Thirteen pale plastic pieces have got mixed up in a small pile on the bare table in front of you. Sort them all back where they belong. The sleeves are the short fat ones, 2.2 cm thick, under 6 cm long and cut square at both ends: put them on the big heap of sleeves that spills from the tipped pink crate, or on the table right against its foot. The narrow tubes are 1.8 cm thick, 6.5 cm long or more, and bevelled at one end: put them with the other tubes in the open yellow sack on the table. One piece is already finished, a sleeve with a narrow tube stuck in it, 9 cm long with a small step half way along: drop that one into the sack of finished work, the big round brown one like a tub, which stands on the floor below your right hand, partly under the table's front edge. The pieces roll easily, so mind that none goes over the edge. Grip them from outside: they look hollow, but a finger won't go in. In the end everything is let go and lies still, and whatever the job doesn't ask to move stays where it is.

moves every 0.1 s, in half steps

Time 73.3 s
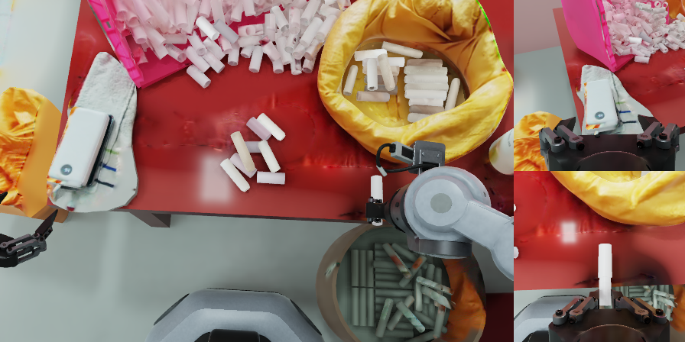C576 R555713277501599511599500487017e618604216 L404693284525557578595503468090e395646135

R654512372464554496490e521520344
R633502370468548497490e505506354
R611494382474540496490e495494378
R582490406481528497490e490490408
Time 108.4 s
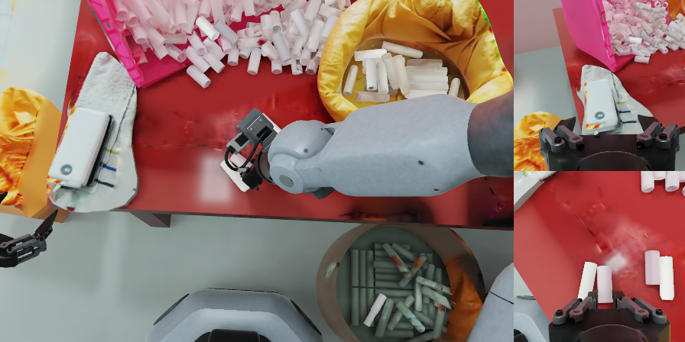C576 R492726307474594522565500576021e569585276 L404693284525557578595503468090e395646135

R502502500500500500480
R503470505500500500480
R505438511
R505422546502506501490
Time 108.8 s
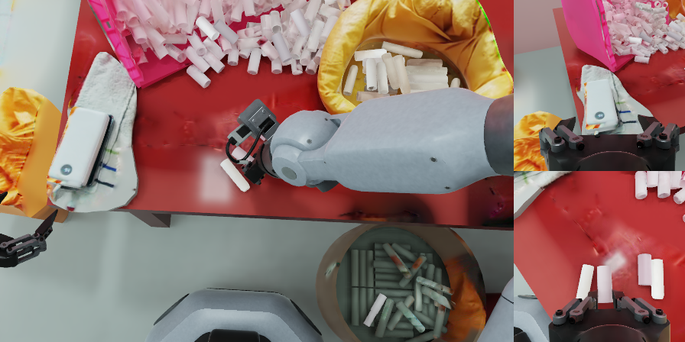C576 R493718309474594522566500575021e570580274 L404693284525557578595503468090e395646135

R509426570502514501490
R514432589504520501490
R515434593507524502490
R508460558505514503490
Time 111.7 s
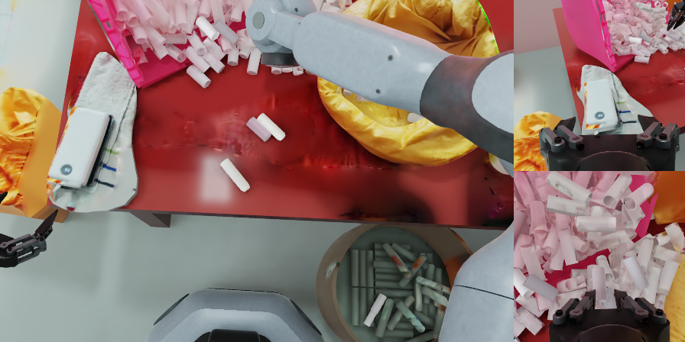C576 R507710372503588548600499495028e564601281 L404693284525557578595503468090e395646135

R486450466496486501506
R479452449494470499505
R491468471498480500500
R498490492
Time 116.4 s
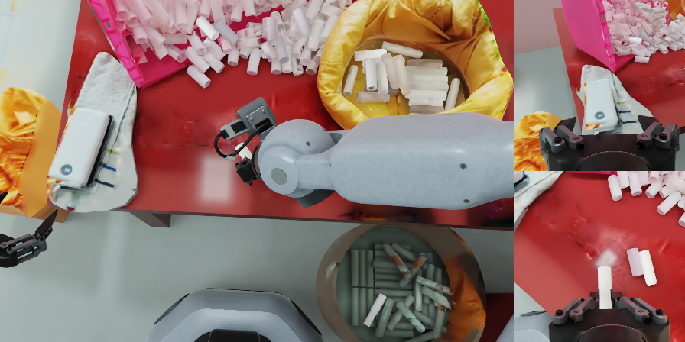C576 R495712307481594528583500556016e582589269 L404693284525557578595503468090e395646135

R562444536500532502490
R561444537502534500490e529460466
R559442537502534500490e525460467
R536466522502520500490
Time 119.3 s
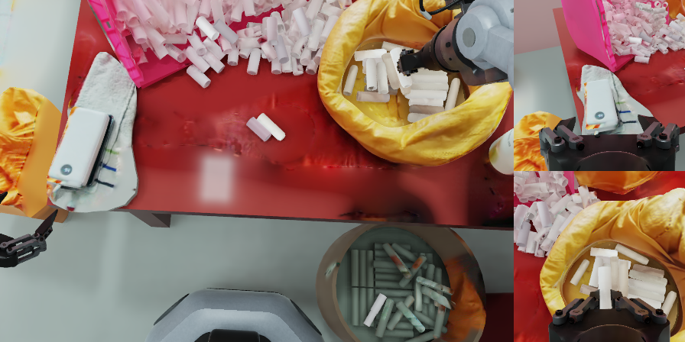C576 R566694347492594534598500522016e591569253 L404693284525557578595503468090e395646135

R547498525
R537522518500504500490e477500524
R538544520498504500490e468508537
R553554522497504497490
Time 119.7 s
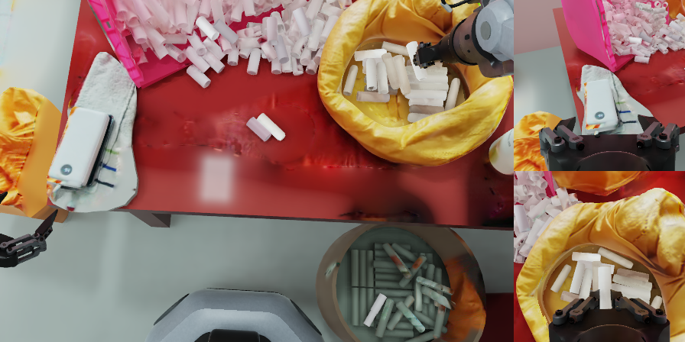C576 R573700350493594534598500520016e588571257 L404693284525557578595503468090e395646135

R532532515
R517538510
R513556511502502501490e479528532
R516574506e476538537
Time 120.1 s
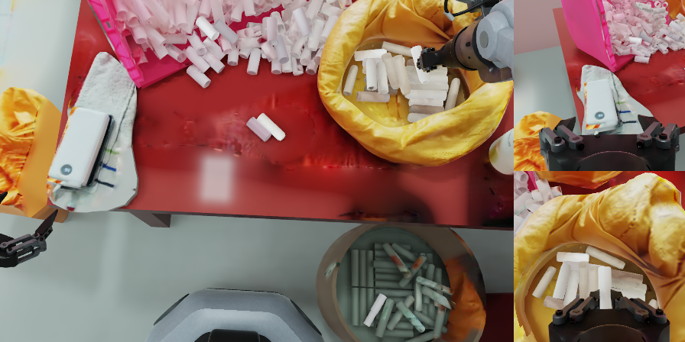C576 R577712353494594535598500518016e586578262 L404693284525557578595503468090e395646135

R515544501
R511538501
R509544510
R505536503498500500514
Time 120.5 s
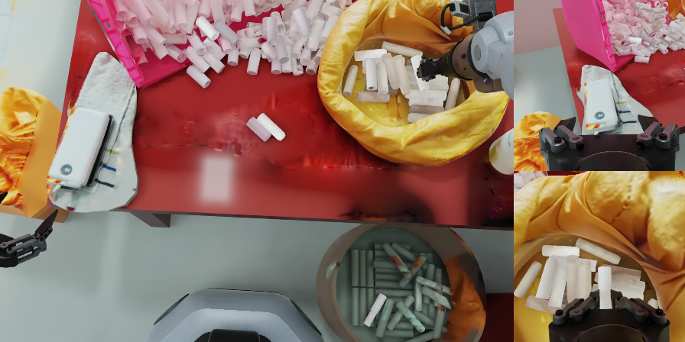C576 R580719353494594534598500517016e584582266 L404693284525557578595503468090e395646135

R499512502500498500509
R491476504500498500507
R490456500e488462495
R470436495502496500500e485442487
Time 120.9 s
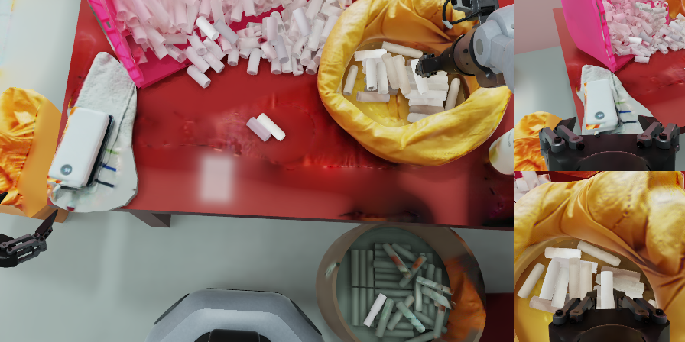C576 R579714354494594534598499518024e583579265 L404693284525557578595503468090e395646135

R450434479500492500500
R436442473499480502500
R436452473500470500500
R436456473500466500505
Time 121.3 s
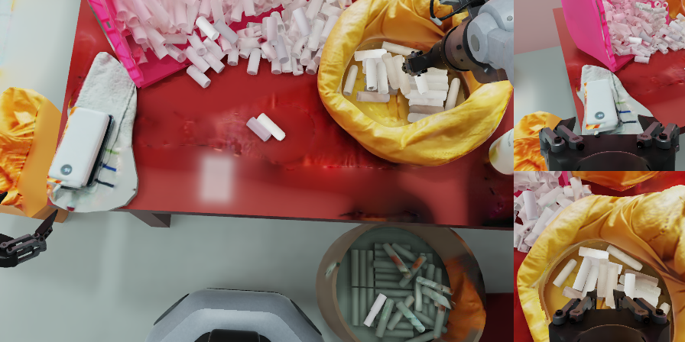C576 R567702349489594533594499534025e581568261 L404693284525557578595503468090e395646135

R433454471498466500505e473452490
R463472484500482500500e478468495
R488492495
R501504496
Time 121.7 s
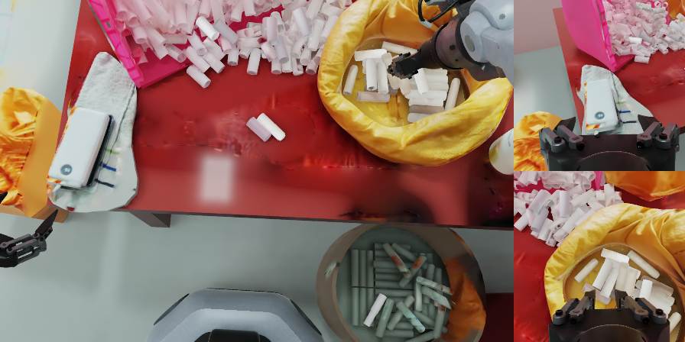C576 R560698346485594531590499544029e577563261 L404693284525557578595503468090e395646135

hold
hold
R462510495500494500500e488500509
R370532474502480500500e454500530
R267560432500462500500e415500550
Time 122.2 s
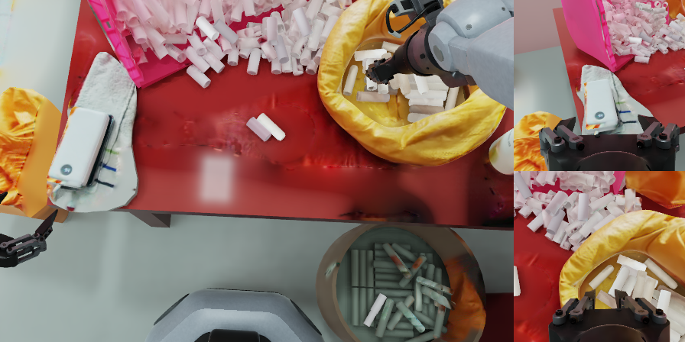C576 R544702344484593532585497552029e572563264 L404693284525557578595503468090e395646135

R221576377496454501500e395506559
R256570352495460503500e403510549
R342546378493472504500e433510529
R438520439496488501500e472504511
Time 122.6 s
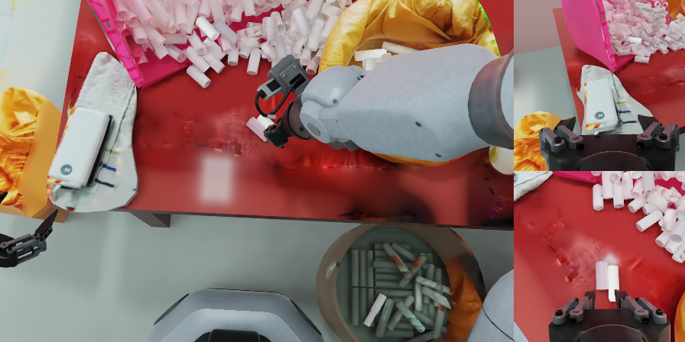C576 R503713321476594525571500571029e556564272 L404693284525557578595503468090e395646135

R487502489
hold
R496498499
R496498499
R496498501
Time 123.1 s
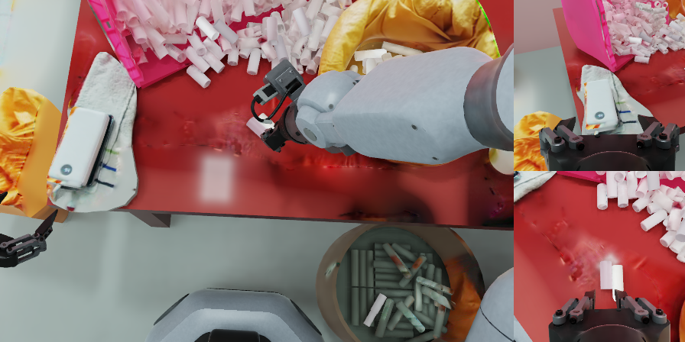C576 R503713320476594525570500571029e555565273 L404693284525557578595503468090e395646135

hold
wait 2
R487514514
R473530525
R473546523e513564528
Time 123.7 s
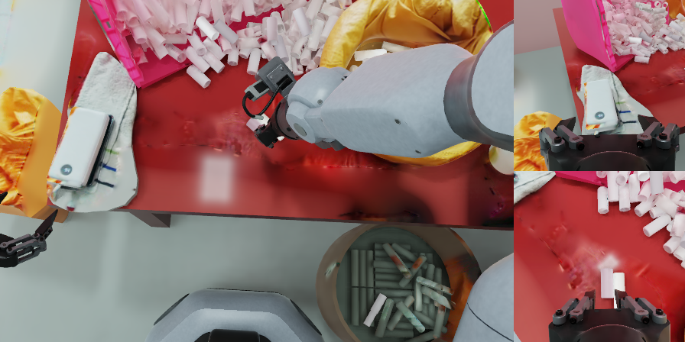C576 R499717324476594525570499571029e553569275 L404693284525557578595503468090e395646135

R481554521e527576526
R488550511
R495538503
R500522502500500500471e524534504
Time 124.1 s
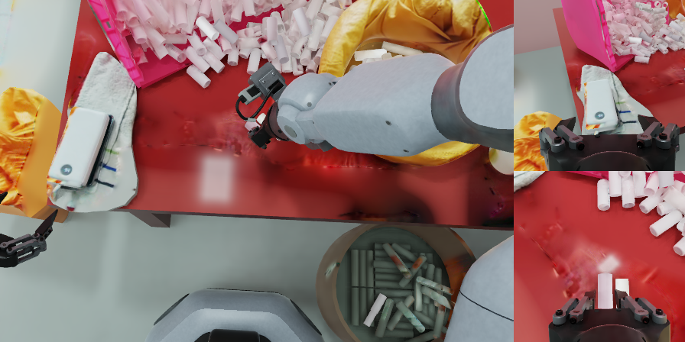C576 R497726326476594524570500571025e556579279 L404693284525557578595503468090e395646135

R502510500500498500471e533528500
R500502500498500500481
R500502500500500500480
R499468506500500500480e526492487
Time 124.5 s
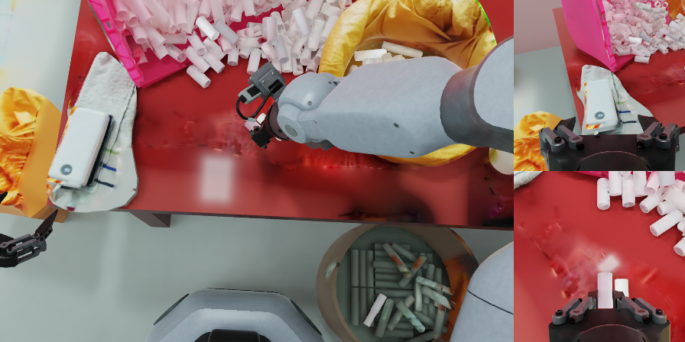C576 R497725326476594524570500572021e560581278 L404693284525557578595503468090e395646135

R500438510e532472480
R494420549502508501490
R491426570502514501490
R493430590507520502490
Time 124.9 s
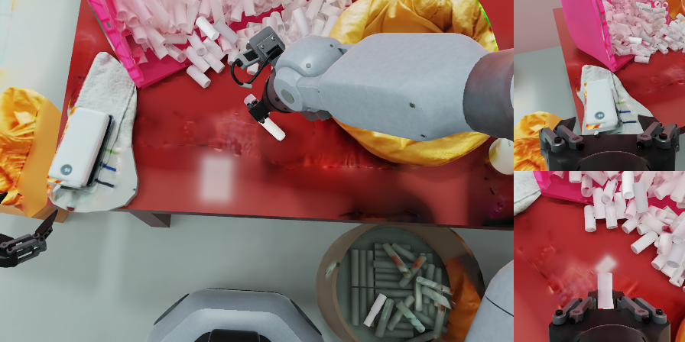C576 R497711335477594526575500566021e562576276 L404693284525557578595503468090e395646135

R492434595507524502490
R497462556504514501490
R497486521
hold
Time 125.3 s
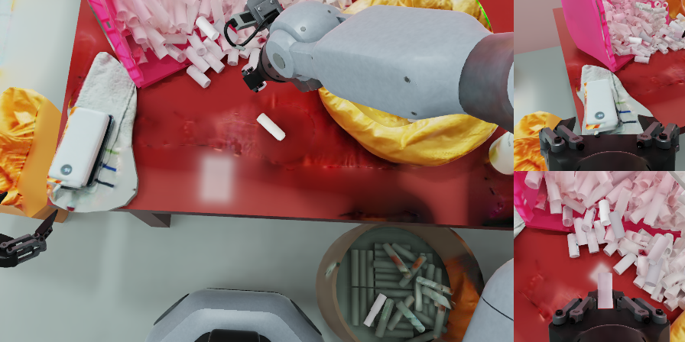C576 R496704345479593530580499560021e560575276 L404693284525557578595503468090e395646135

hold
R503504528502514501490
R503508555507528502490
R499508564509530504490
R499508562507530504490
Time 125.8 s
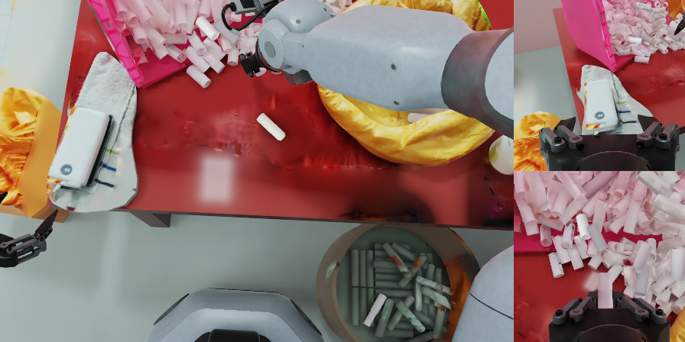C576 R496706355483591538590498543021e558579278 L404693284525557578595503468090e395646135

R499510564507532504490
R498510566509532504490e496554517
R499514564509532504490e500564516
R499516562508532506490
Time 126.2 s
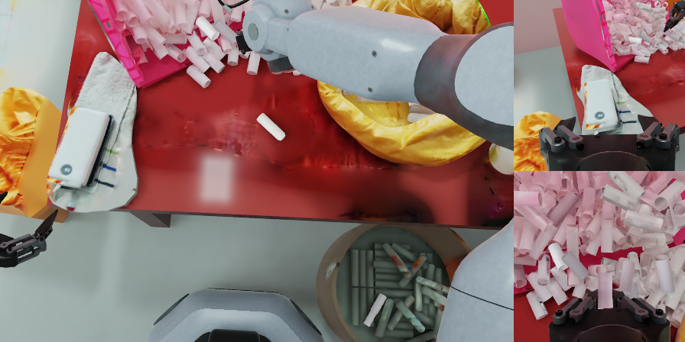C576 R497709368491588547598499521021e556589281 L404693284525557578595503468090e395646135

R497518556503518505490
R498518550e492554510
R503510530502502500514e509546504
R502504510500504500507
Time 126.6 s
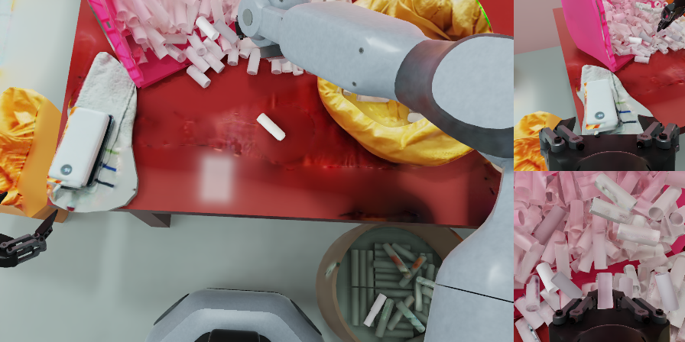C576 R497711376493587548599499516025e555597283 L404693284525557578595503468090e395646135

R500478492500500500507
R504456484
R508448467496484499506e545464481
R508452451493470498505e552456475
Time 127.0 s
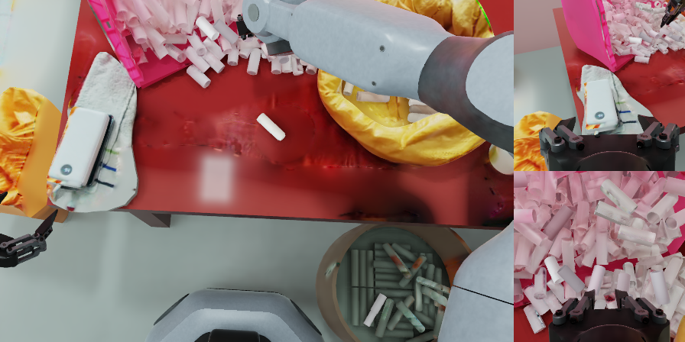C576 R498704371490589546597499523031e560593281 L404693284525557578595503468090e395646135

R507472469496482501500
R501492489498494500500
R503504495
hold
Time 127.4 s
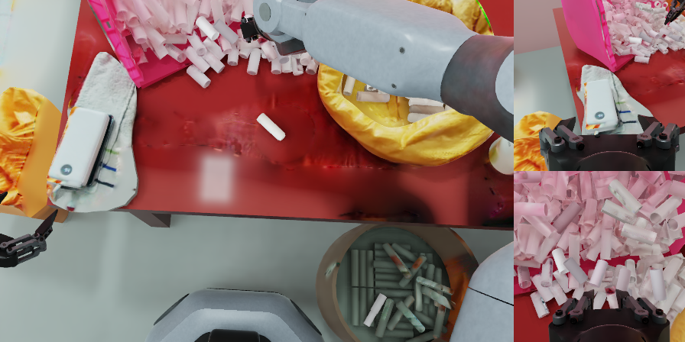C576 R498701368488589544596499528033e563589279 L404693284525557578595503468090e395646135

hold
hold
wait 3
R503504489501494498500e503492497
R513516453502478493500e516470488
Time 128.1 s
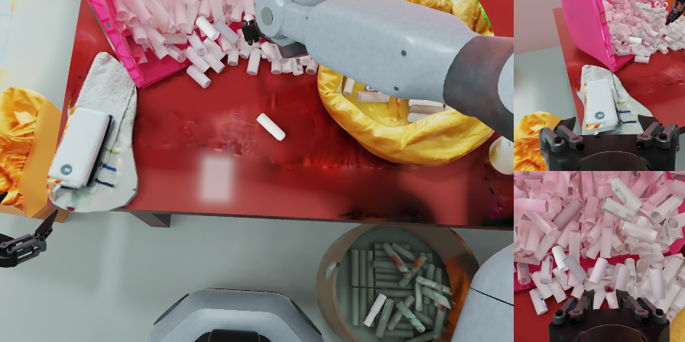C576 R499702366487589544594498533033e564587278 L404693284525557578595503468090e395646135

R528532398500460490500e527446475
R546548343491448488500e537432464
R553554304482448492500e535432458
R549546307479458497500e530442462
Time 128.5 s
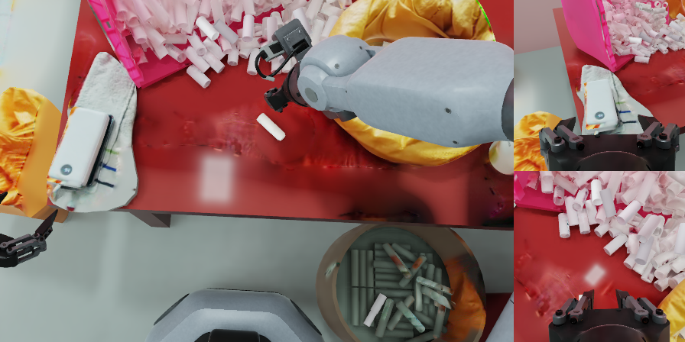C576 R507711334478592532577497564033e570576272 L404693284525557578595503468090e395646135

R534528362483474498500e518464473
R514510439491490498500e508486490
R501500489
hold
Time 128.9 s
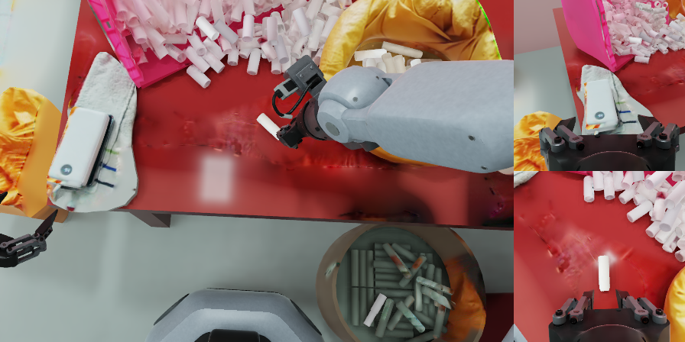C576 R510713322477594524572500570033e572573270 L404693284525557578595503468090e395646135

R499498502
R499498502
R499498502
R499498502
R499498502
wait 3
R485514516
R472528529500498500500
R467546527
R475556523
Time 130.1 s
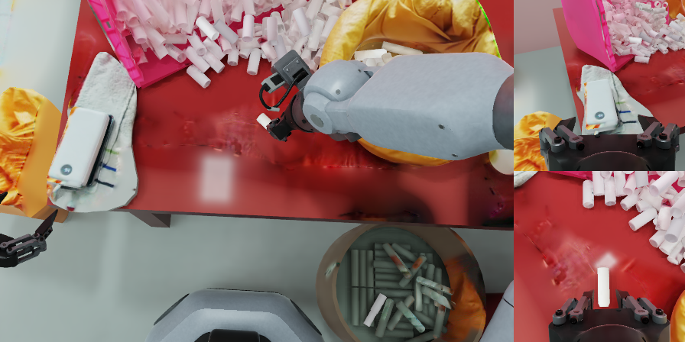C576 R505720327476594524571500570033e568577274 L404693284525557578595503468090e395646135

R486550510
R495540503
R500524500500500500467
R501512498500500500467e512516499
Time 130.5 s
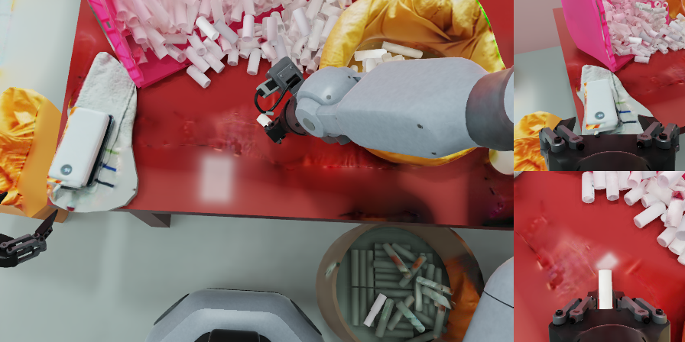C576 R504726328476594524571500571019e566583277 L404693284525557578595503468090e395646135

R502504500500500500479e516512496
R500502498500500500485
R506470501500500500485
R511438501500500500485
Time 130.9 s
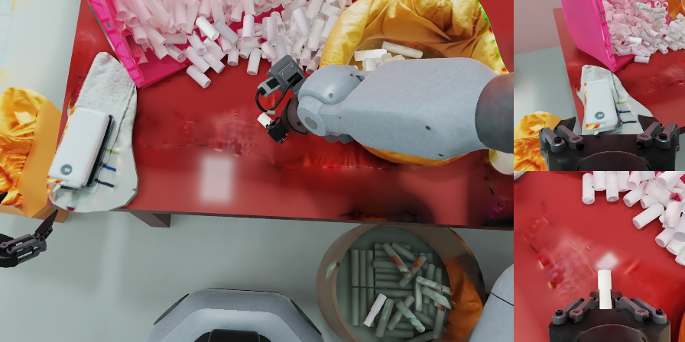C576 R505722328476594524571500571016e568582275 L404693284525557578595503468090e395646135

R536426520500506500490
R556432527500512500490
R570440534502524500490
R570446532500532500490
